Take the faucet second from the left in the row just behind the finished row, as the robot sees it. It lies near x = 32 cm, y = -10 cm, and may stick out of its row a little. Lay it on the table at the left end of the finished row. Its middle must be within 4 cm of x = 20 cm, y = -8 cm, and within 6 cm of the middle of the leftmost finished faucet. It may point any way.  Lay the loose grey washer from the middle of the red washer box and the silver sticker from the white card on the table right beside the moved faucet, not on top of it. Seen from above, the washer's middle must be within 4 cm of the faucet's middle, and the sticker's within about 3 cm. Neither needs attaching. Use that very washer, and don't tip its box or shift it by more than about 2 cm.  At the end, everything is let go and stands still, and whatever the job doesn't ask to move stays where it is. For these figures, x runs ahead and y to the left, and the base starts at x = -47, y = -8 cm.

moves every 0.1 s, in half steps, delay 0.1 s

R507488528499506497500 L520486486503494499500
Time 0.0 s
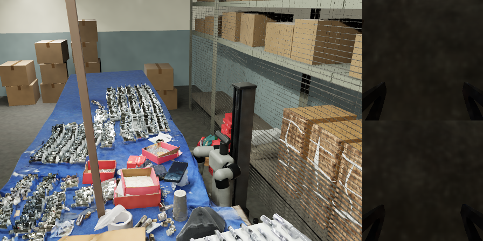C520 R419874770427568490466478591089e532818797 L465873634436567463469521593088e571818683

R513474555498514495500 L541478472504490495500
R514470575500518494500 L552472461504488495500
R511482553499512496500 L542486470502492494500
R515482548498512495500 L542488476504492493500
R517476561498516493500e520508498 L548480472506490494500
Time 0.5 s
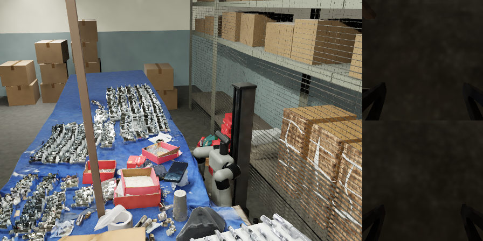C520 R421869780428569495473479594089e535819800 L471867629440569460462520591088e575819682

R514470575500518494500e518508498 L554472461506488496500e518506504
R512480544498512495500 L538484475504492495500e510506508
R515482541496512494500 L536488481506492496500
R517478555496514494500 L541480478508490496500
R516470569496518494500 L550470466508488496500
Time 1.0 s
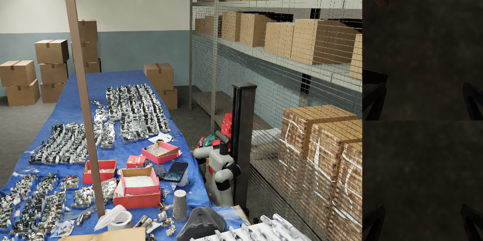C520 R424864793432573502484482597089e539820801 L482862622446573458455517588088e578820683

R513480543496512494500 L534482480505492498500
R513478543495512496500 L534484482505492498500
R516474552495514496500 L546482478508490496500
R517468567495516496500 L552470467508488496500
R514480541495510496500 L534480482507494498500
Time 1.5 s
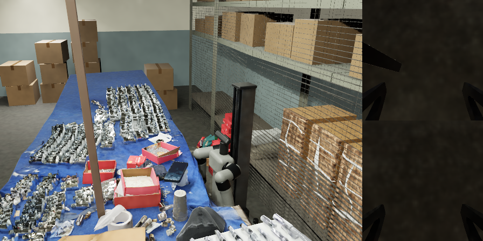C520 R428857809435575510497484599089e540821802 L492855615452575456446514583088e581820683

R517480542495512496500 L533482484507492498500
R523474550496514494500 L544478481507490498500
R524466565495518496500 L551468473507488498500
R515478537494510498500 L534480486507494498500
R519478536494512498500 L534480488504492499500
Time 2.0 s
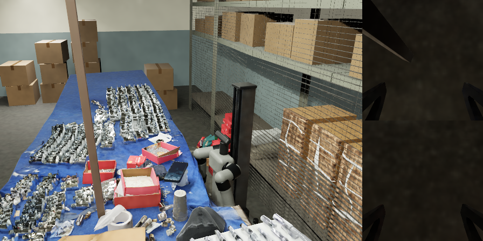C520 R433851823440578516509487599089e540820804 L504848608457578455438511578088e582819682

R527472543494514498500 L543474485504490499500
R532464562494518498500 L553468480506488500500
R520478534494510498500 L535482491506492500500
R522478533494510498500 L535480491504492499500
R531470540494514498500 L546476490506490500500
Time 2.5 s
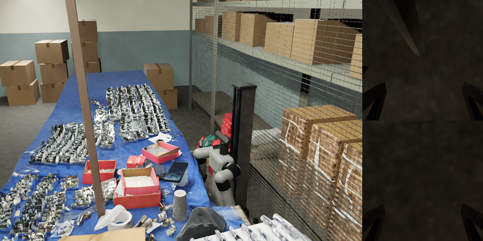C520 R440846836444580520521490597089e541820805 L515841603462580453431509572088e584819681

R537462557496518499500 L555466483504486501500
R522474533496510501500 L536482493504492499500
R525476532496510501500 L535482497506494500500e528488480
R535470540496514501500 L551476492504490499500
R544464551497518501500 L568472481501484496500
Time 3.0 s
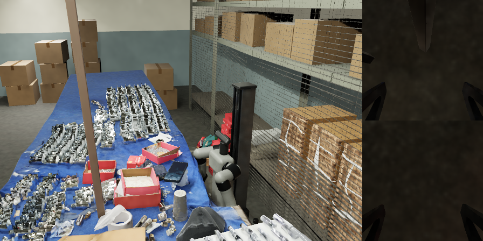C520 R448839847447581524533493594089e541819806 L525833601464580452424504565088e587817679

R531476534498512499500 L542486493503492497500
R536474531496512499500 L543480498505492498500
R546472539496514499500 L553472495504488499500
R555464550497518497500 L561466494504486499500
R537474528496512499500 L540474499504492499500
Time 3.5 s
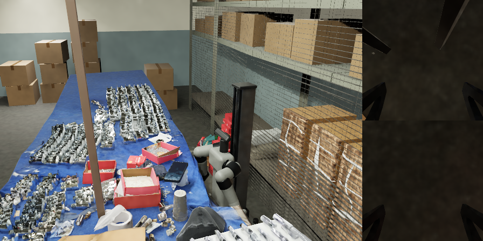C520 R458832858450581530545494589089e544814807 L538827598470581449417505556088e592812679

R538472526497512501500 L539472503504492501500
R550476532496514501500 L548468502504490501500
R560468542496518499500 L559460501502486501500
R537470528498512499500 L537466502502492501500
R536470523497510501500 L530462504502494501500
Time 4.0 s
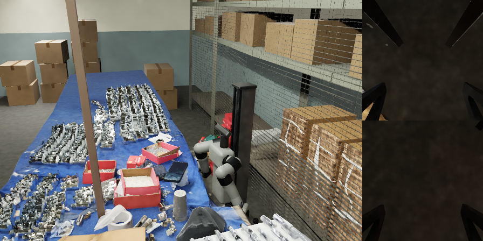C520 R469826867455582535556495583089e549807805 L550820597475581447412503547088e596805684

R549470530497512501500 L538456500502492501500
R561464538497516501500 L547446499502490501500
R537470521497510501500 L529458502501494503500
R549456530497514503500 L534440501499492504500
R570440543498520506500 L544420500497490503500
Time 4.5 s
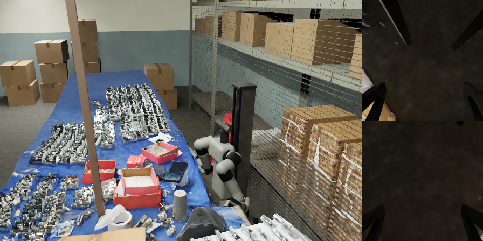C520 R480820874458582540564495577089e553800804 L559811597477580445409503541088e598798686

R583418554501522504500 L552402497490492505500
R542446521499510502500 L523434502500496500500
R535438521501510504500 L520432503501494503500
R548416527502514507500 L523410500497494503500
R562390541504518508500e514436513 L533388497492492504500
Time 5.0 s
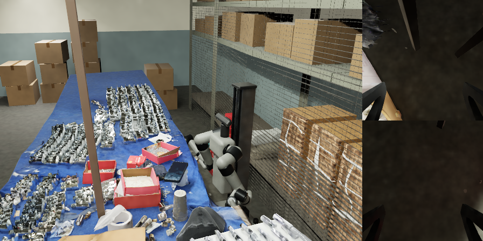C520 R495806885461579547575498567089e557788803 L569793596479576438406501534088e601786689

R545384528504512508500e512434519 L520384496487498506500
R523422519506506502500 L511426499497498501500
R524422517506506502500 L506426500500498500500
R525400515506506506500 L509404499495498502500
R533372522509508510500 L514382496490498503500
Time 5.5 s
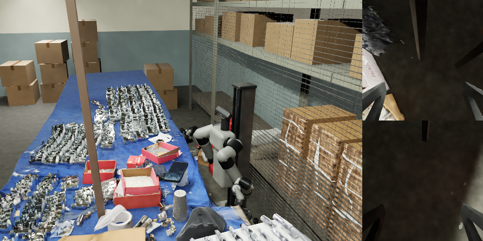C520 R503787891461576553580499560089e559776805 L574774595479571433405501530088e602774689

R514368513509504510500 L508378496490498503500
R511366510509504510500 L504378495486502504500
R501412504506500506500 L497418497496500501500
R501410504509500505500 L494418498497500501500
R505392504508502507500 L497398497492500504500
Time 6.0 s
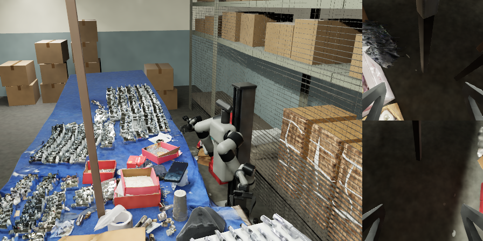C520 R509758895459567562583499556089e560761807 L577748594479563425404501528088e602760688

R507366505512502508500 L499378496488500504500
R496362501514500509500 L495376496488502504500
R490360499513498511500 L495374496489502502500
R494362500511498510500 L496374494489502502500
R497362501514500509500 L496374494489502502500
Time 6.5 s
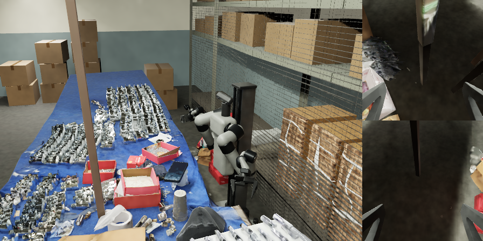C520 R510733896456558568584499555089e559749809 L577725593477555420404500528088e601747685

R497364503514500509500 L495372496489500502500
R499364502512500508500 L497372497489500502500
R496358501514500509500 L498374495486504504500
R499412502509500505500 L497416497497500503500
R500414500507500505500 L494418498497500503500
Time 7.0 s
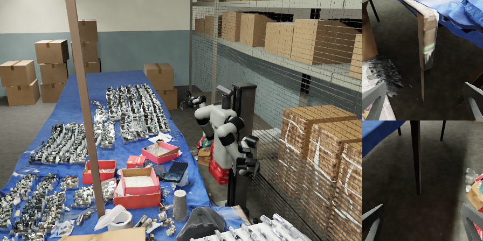C520 R509702897451546574583499555089e558732816 L578698592475543413404501528088e601732680

R504394501508500507500 L497400497492500504500
R499364502514500509500 L498380495489502502500
R496356501516498510500 L499370496486502504500
R494410498509498505500e476446513 L497418497493502502500
R499460497e482474502 L498464499
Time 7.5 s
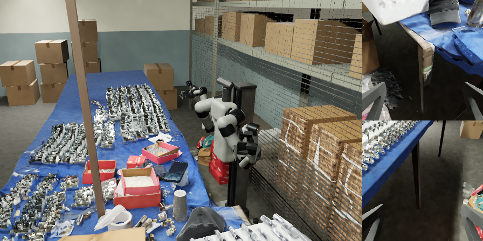C520 R509675898449535579584499555089e556717819 L577673591474534410404501528088e599717676

R499496496 L498494499
R501504498
hold
hold
hold
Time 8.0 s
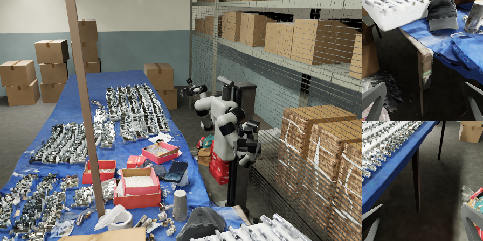C520 R509672898449534579584499555089e554715820 L577670591473533410404501529088e599714675

hold
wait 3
R475496485498494499500 L469496498500506500500
R451494470498490499500 L437494497503512499500
R438490466498488499500 L423490497503514499500
R442482467499488502500 L431482497500510500500
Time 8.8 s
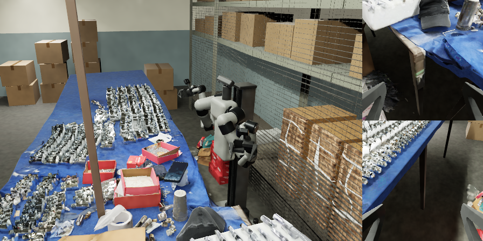C520 R504673895446536576581499559089e554714820 L571671590469535412406500533088e597713674

R441482469500488500500 L431486497500510500500
R440488466500488500500 L429490499503512499500
R440486465498488499500 L429488499503512499500
R443482468498490499500 L429482497502512501500
R445482470500490500500 L431484497502512501500
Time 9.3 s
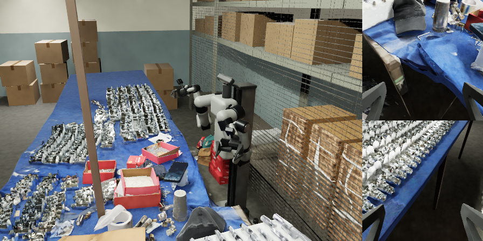C520 R486671885436538567573500569089e546711817 L550669590458538417411501545088e589709670

R443486468498490499500 L430486499502512501500
R445486468498490499500 L430486501502512501500
R443484468498490499500 L432488502502512501500e465478490
R445484470501490498500 L432486508503514499500
R443486468500488500500 L429488516504516499500
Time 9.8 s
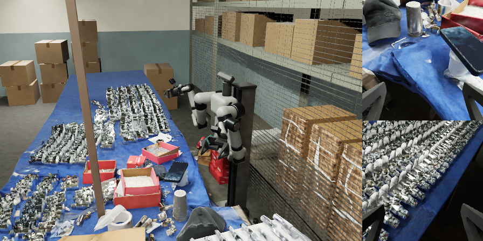C520 R471670876430540559565500576089e539708815 L532668591449540424417501556088e582704667

R445486468500490500500 L431486516504516499500
R446486467499490497500 L436490520505516498500
R447486465499488497500 L435492530506520496500
R449486465497488497500 L436484533504520495500
R449486463499488497500 L439484536505520493500
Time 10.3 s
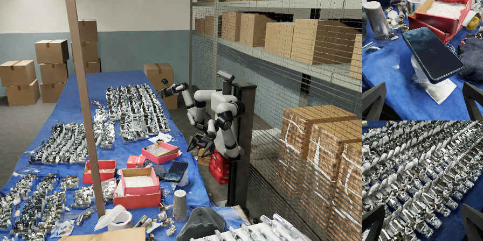C520 R456668865424542549554500584089e533703813 L514667597438545436428499569088e577699665

R450484462499488497500 L441486541506520494500
R452482462497488497500e486462478 L443482544505520493500
R453486458498488495500e485460476 L445484549505520493494
R452482450497484497500 L449484550505520493494
R454480450497484497500 L450484553505522493500
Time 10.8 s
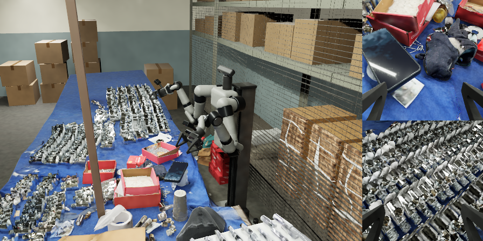C520 R443668854420546538543500590089e530696810 L499666608431552450442500581084e575691665

R457480453497486497500 L451486557505522491500
R458484450498484495500e495452484 L456488555505520491500e497450503
R460484450498484493500e488456485 L457486557506520489500
R462482445498484493495 L463484559504520489494
R463482441498482493495 L464486562504522489494
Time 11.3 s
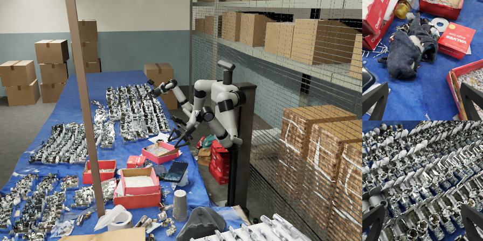C520 R432666840418552525529500596088e528688807 L487665623426559467459500591081e574682664

R466482446498484493500 L467484558503522491500
R468484445499484491500 L472488558503522491500
R468484438499482491500 L475490559502522488500
R475486445499482491500 L478488558502520488500
R477480443499482489494e484452497 L481484555501520490494
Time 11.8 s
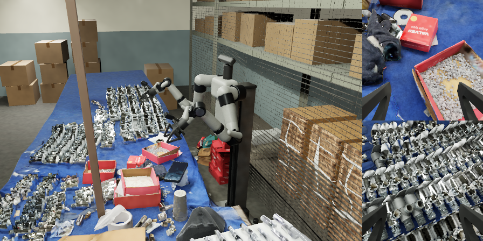C520 R424666823420559510513501599084e525679806 L480666639428567484478499598077e574672662

R477482437499480489494e474460495 L482486557501522490494
R477484437501482492500 L486492552500520487500
R480488440502482488500 L490492554500522487500
R481488438503480486500 L492488559498524487500
R482482447503482491500 L493490552498520489500
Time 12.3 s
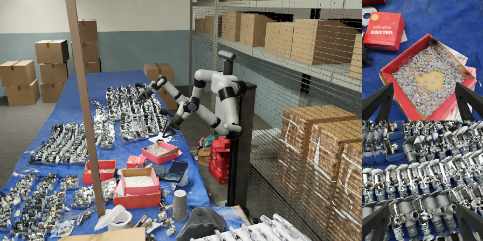C520 R419666806426567496496502600078e521669806 L476665654434575499498499600071e573661659

R487484447502480488493 L498492554498522487494
R487488440505478487493 L500492561498524487494
R489490458505484491500e479456512 L501494547498518489500
R491486459504484489500 L503490547496518488500
R491488452505480487500 L507492560494524485500
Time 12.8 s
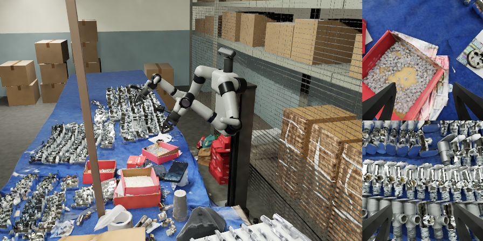C520 R417665791436575484478502597071e515658810 L476666668444582511517499598065e571651655

R495488458504482489500e476452515 L505490548497520490500e486454485
R495484466505482491492 L505488540494518492494
R497494459509478486492 L512498557494524487494
R500494464506482489495 L510496550495520490500
R499488472505484491500 L510490537493516491500e485426476
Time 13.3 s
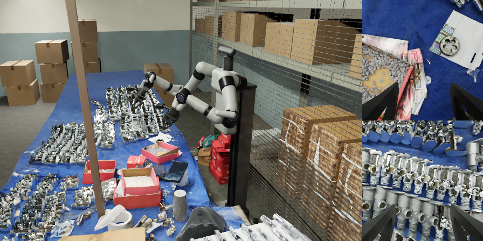C520 R417665778449583477460501592063e508646813 L479666683457588518537499593059e566640651

R502494465509480486500 L518498553492522487500e482396473
R502490469506484489500e475450506 L515488543493518491500e481418483
R495476477506486494491e475446506 L505480535493518496494
R501490473510480489491 L517494550491524490494
R502494475507484492495 L517500555495520490500e468462506
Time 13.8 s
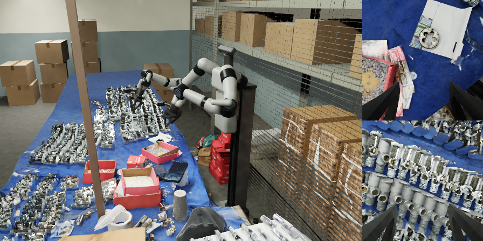C520 R419666769464590474446503584056e503633814 L483666694470593518552500585055e562624649

R497484484508486494500 L511498555494520492500e466450507
R503490480513482492500e480406497 L512492551487524494500
R503488480508484494500e484418497 L508492543491520495500
R498476480508484496491 L513498553492520493495e462468519
R502486482511480491491 L520506558489524490495e455456525
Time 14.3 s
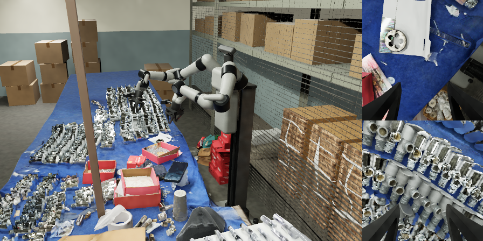C520 R422667761478595477433502574052e498616812 L489668707483597516567499574052e553618653

R505490479509484493495 L510494552492522497500
R502486469508484494496 L506494555492522497500
R507492468513478492500 L518508557487526494500e453470537
R506494470508482494500e498448457 L515504554493522496500e464462530
R504490463508482496494e500454451 L506500549492522497495
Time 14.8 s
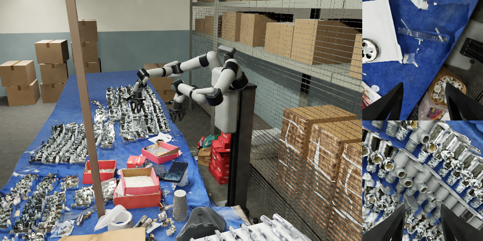C520 R426669756491598485422502562041e496603804 L495671720494599510581498559048e544612659

R505494466515478494494 L506512551486526497495
R504494470510482497500 L514512551493522496500e466474537
R508500458508480496500 L514522545494524498500
R508508471513480494500 L500530532490526503500
R509508474512482496500 L510530537494524498500
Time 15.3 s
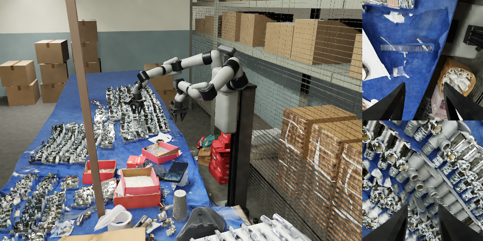C520 R428669750498600494413501550035e495596793 L497676729498600502590501543043e537607667

R505514474505488498494 L505526523498516499500
R498518489502494501494e503506480 L487524508501512504500e494452517
R498526499 L495530502499510502500e496452518
R500522500502498501500 L497520503499510502500
R502518494 L495512509501508503500
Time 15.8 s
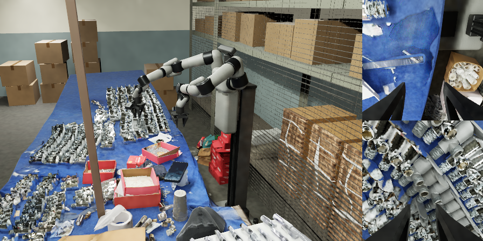C520 R429674747500600498410501544029e495596787 L500685732500600500595499532043e534601672

R500516494 L496512507501508503500
R497514497502498501500 L499514504500506500500e497482514
R498514499 L498512506499506502500e497480516
R497510497500496500500 L497508508501506503500
R499512497 L499510508502506501500
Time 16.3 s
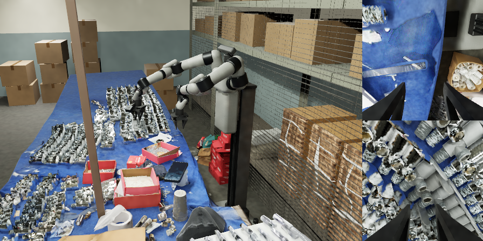C520 R429677745501600499410501543029e495598785 L499688732500600500596500528043e533599674

R497506501 L501508504
R499504502 L496500505
L497498508
L498498506
L498498506
L498498506
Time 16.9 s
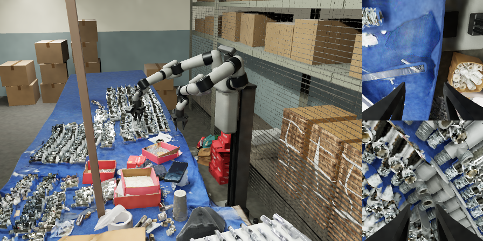C520 R429679745501600498409501542029e494599785 L499690732500600501596500527043e533599674

L501498504
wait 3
B504497505
B508494510
B512492514
B515490516
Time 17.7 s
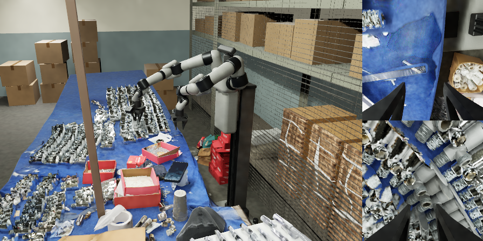C520 R428679744500600499409501541029e493599785 L498690732500600501596500527043e533599674

B515489516
B515489516
B515489516
B516489516
B516489516
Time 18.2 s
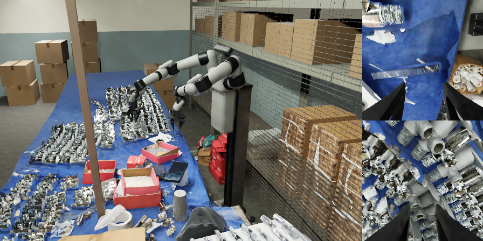C520 R423679739500600499407501537029e486599783 L494690730500600501595500531043e531599674

B516488517
B516488517
B516488517
B516489516
B516489516
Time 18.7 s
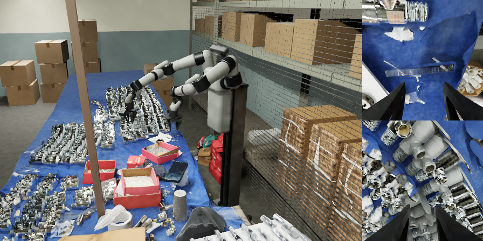C520 R418679734500600499406501533029e479599780 L489690728499600501594500535043e528599673

B516489516
B516489516
B516489517
B515489517
B515489517
